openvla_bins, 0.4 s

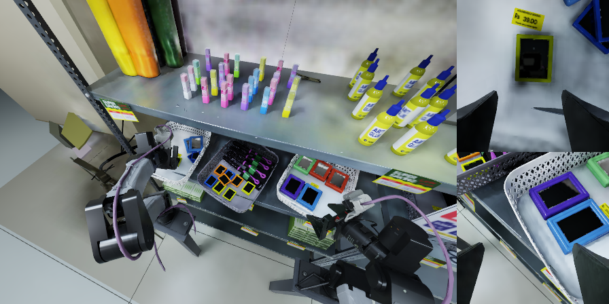R 297 190 549, -37 -47 80, 92 -31 25, 87. L -268 47 790, 11 -10 99, 99 12 -10, 61. Camera 700, 0 -62 -79

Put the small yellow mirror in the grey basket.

128 128 128 128 128 128 254 128 128 128 128 129 128 176
